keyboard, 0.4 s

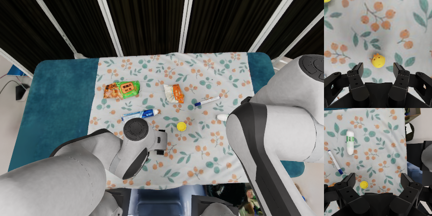R 259 562 149, 2 100 -3, -8 -3 -100, 85. L -72 794 124, 1 100 1, -7 1 -100, 58. Camera 870, -1 93 37, 100 1 0

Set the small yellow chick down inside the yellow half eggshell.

L> f2
